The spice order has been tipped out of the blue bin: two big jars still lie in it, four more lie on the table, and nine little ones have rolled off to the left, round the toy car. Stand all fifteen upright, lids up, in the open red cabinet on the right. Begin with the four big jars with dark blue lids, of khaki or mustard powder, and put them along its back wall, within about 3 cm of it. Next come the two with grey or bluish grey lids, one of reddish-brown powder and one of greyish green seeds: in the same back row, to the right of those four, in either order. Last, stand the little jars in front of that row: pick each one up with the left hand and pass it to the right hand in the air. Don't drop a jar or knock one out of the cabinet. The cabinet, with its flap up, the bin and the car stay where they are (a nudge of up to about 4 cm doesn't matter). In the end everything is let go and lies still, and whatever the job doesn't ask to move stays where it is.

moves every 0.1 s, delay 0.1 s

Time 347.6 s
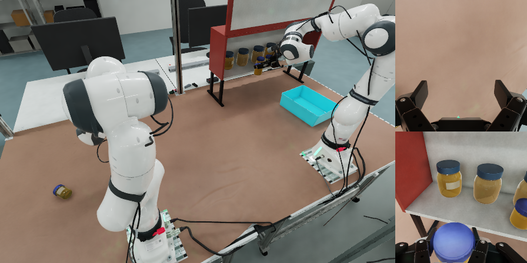C543 R601656582444551566577502564056e679565462 L432696422556583503583444510088e456565349

R502501587504511501490 L447522424469482517500
R474509586503506500490 L454531433473484517500
R456517581501503499490 L461539442477486515500
R456521569 L478543461484491511500
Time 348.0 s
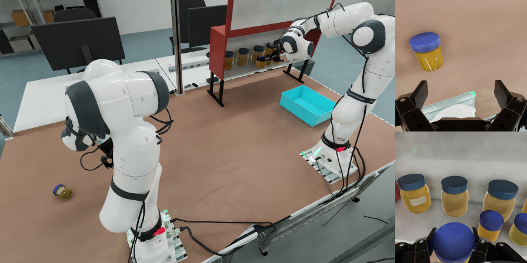C543 R605653604451546574584501555056e674569472 L413704399540591485584471545088e456565349

R462521558 L492546477489496505500
R474515540 L501535490494500501500
R485507526 L503524497497502498500
R493502517 L502513500498504498500
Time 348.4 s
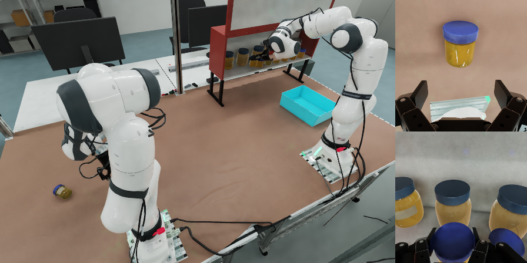C543 R597658615452547574584501554056e665574483 L411713393535592480582480553088e451565351

R496499512 L500507499499504498500
R496499509 L499504499499504499500
R495501508 L499503500499504499500
R495503507 L500503500499504499500
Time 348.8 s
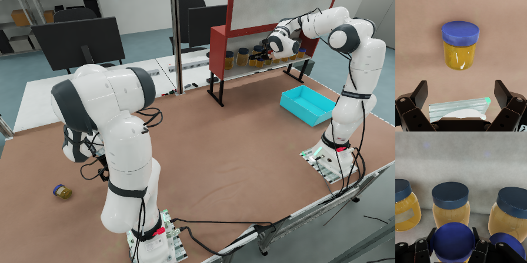C543 R597657617453547574585501553056e664575485 L411715393535591479583480552088e448565352

R496504506 L500503502499503499500
R498505505 L500503503
R499504503 L500502503
L500501502
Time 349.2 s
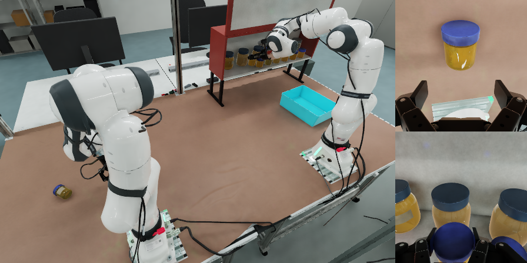C543 R596658619453547574584500554056e664576487 L411715393535591477584480550088e447565352

hold
R501497499
R501497498
R501497498
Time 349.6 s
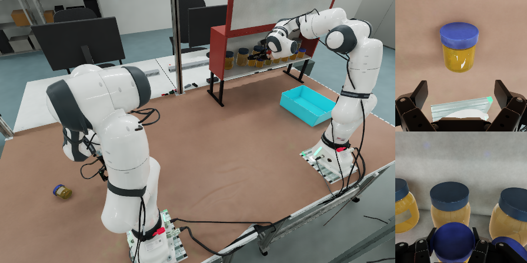C543 R596659619453548574585500553056e663577487 L411716393536590477584479550088e445566353

R500498498
R500498498
R500498498
R500498498
R500498498
R500498498
R501498498
R501498498
R501499498
R501500498
R501501498
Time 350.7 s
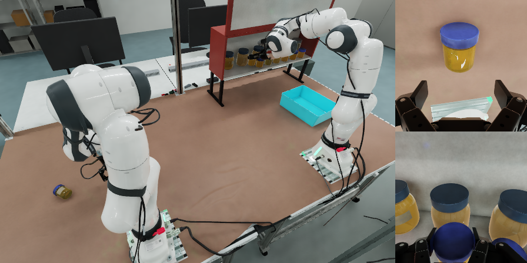C543 R596658619453547574585500553056e663576487 L411716393536590477584479550088e445566353

R500502498
R500502498
R500501498
hold
L501500498
